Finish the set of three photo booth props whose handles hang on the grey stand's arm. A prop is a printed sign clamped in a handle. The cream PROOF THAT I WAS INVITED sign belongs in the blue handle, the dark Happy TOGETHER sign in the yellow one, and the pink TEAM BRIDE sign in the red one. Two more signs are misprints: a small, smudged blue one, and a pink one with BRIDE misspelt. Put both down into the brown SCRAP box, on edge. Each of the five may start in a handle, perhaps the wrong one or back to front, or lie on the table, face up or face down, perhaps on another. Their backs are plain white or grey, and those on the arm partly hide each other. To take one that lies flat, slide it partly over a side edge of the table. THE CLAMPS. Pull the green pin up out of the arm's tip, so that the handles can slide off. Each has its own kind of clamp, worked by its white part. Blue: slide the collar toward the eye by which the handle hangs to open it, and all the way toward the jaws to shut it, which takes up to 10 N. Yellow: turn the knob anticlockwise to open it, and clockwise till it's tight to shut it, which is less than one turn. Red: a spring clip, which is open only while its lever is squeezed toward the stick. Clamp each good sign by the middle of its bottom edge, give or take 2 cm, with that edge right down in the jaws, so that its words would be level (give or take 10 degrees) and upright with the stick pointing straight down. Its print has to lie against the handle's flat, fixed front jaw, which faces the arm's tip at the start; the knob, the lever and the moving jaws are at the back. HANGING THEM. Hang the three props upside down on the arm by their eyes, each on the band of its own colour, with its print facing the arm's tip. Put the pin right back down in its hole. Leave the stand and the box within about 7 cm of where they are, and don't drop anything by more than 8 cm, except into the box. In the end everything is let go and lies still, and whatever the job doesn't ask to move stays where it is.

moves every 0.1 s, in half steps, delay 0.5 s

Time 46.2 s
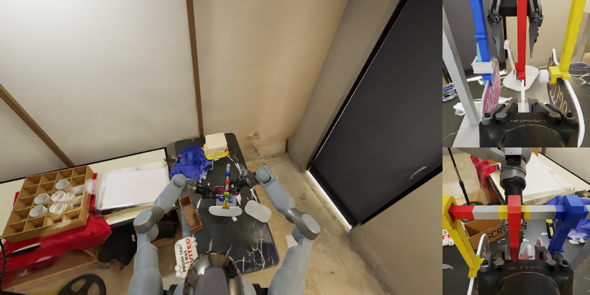C548 R506790412423564505506500600051e600735327 L502809408587549495494500400011e413741331

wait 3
R502502500500500500487
R502502500500500500487
R502500500500500500491
hold
hold
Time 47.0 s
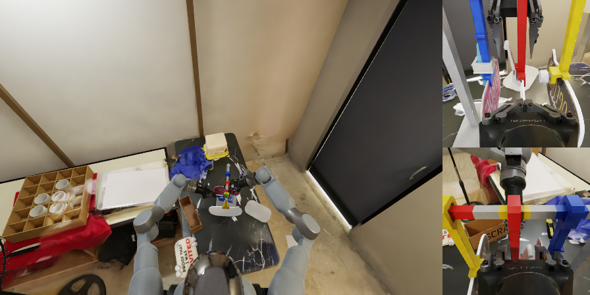C548 R506790412423564505506500600051e600735327 L502809408587549495494500400002e413741331

hold
hold
R500500500500500500494
R500500500500500500494
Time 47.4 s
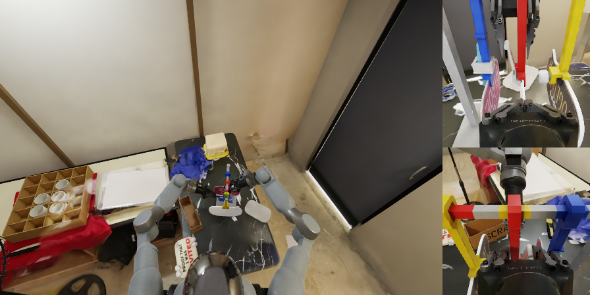C548 R506790412423564505506500600039e600735327 L502809408587549495494500400002e413741331

R500500498500500500491
R501500496500500500493
R499500494500500500490
R499500494500500500492
R499500494500500500489
R499500496500500500491
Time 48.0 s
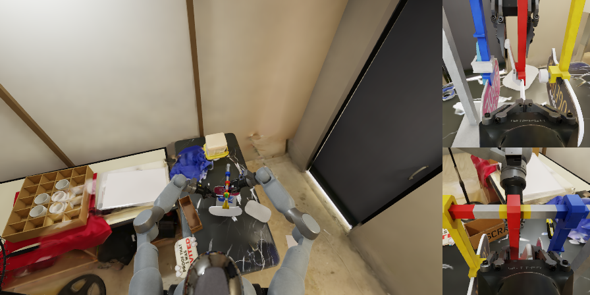C548 R506790412423564505506500600036e600735327 L502809408587550495494500400002e413741331

R498500498500502500473
R498500500500502500475
R498500500500500502477
R498500500498500502477
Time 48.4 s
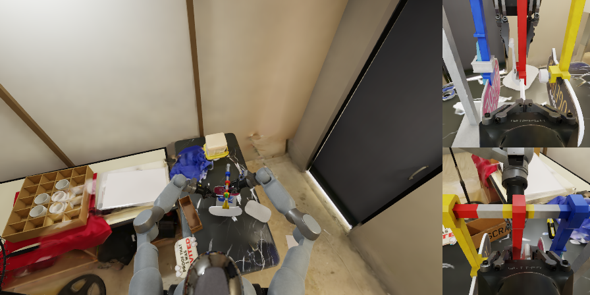C548 R506790410423564504505500600029e601735326 L502809408587550495494500400002e413741331

R498500500498500500477
hold
hold
hold
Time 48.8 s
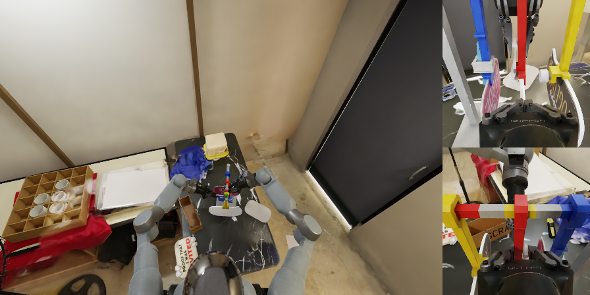C548 R506790410423564505506500600024e601736326 L502809408587550495494500400002e413741331

hold
hold
hold
hold
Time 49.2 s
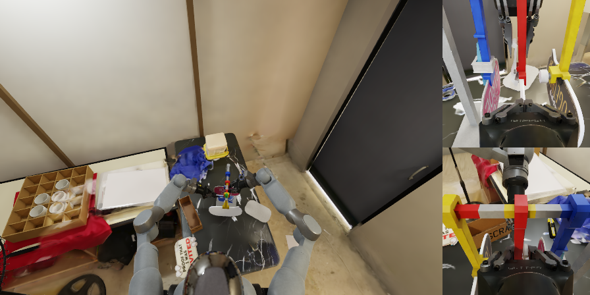C548 R506790410423564504506500600024e601736326 L502809408587549495494500400002e414741331

L498524502
L498548502
L466542499
L433522503
L418508510
L422498509
L424492507
L422490507
L451494505
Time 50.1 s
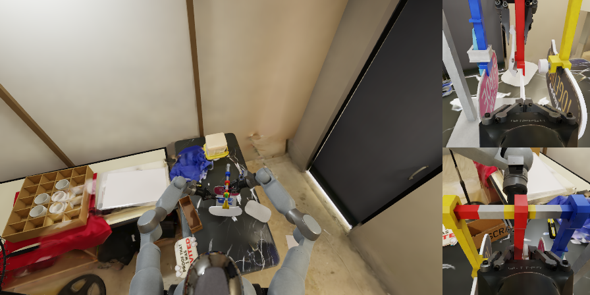C548 R506790410423564504506500600024e601736326 L499815408587549494493500400002e417743331

L455482504
L448464499502502502498
L437458503
L453462501507506511498
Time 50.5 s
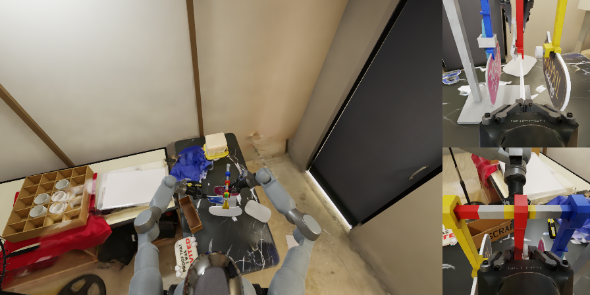C548 R506790410423564504506500600024e601736326 L484814409587549494493500400002e413741331

L466466499512510518498
R499500492 L474464498517514523498
R499500482 L480470497517516525498
R499500478 L486472496519516525498e464444497
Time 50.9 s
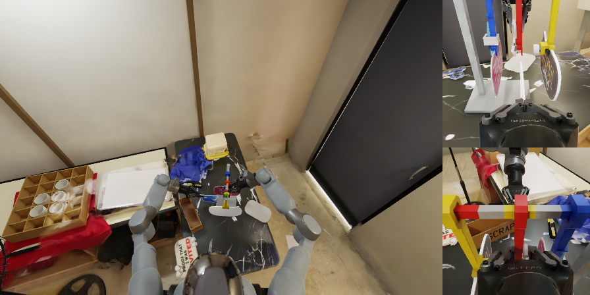C548 R506790410423564504506500600024e601736326 L473810410586550495494501400002e408738330

R499500478 L488474498519516525498e466442497
R499500478 L485478494518518527498
R497500477 L490478497518518527498
R498500486500500502507 L492478497520516529498
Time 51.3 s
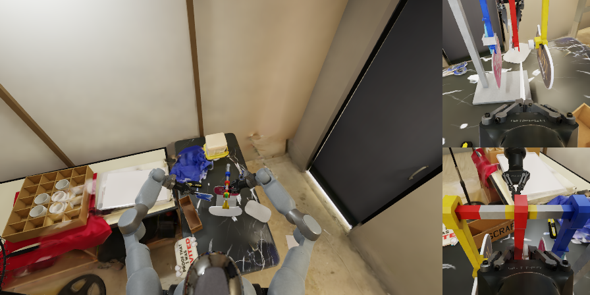C548 R506790409423564504506500600024e601736326 L465804410578562494487508401002e399731328

R499500492 L492480497520516529498
R500500502500500500514 L497478493520518527498
R501500506 L495480495520518529498
R501500508502500500508 L495482495520518529498e494454501
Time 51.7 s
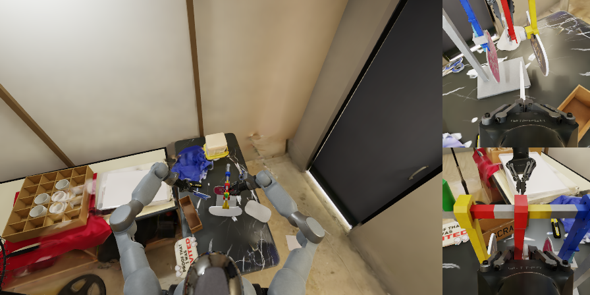C548 R506790405423564504506500600024e604736323 L461799410565576496474517405002e393721327

R501500510 L497482495518518529498e496454501
R499500508500500500506 L491486491518518531498
R501500506500500500506 L495486491518518529498
R499500504500500500518 L498488488518518529498
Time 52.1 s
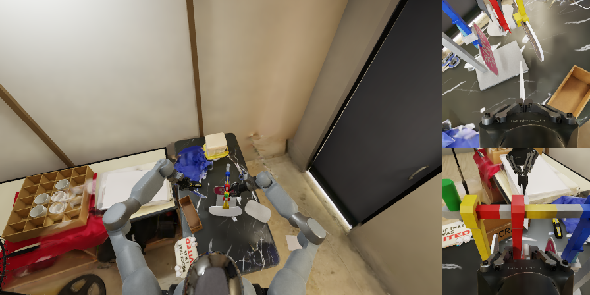C548 R506790404423564504506501600032e605737322 L459795410547588502459524412002e390713326

R500500502500500500515 L494490485518518531498
R498500500500500500510 L497494481516518531498
L497498477514518530498
R522482499 L501502476510518526498
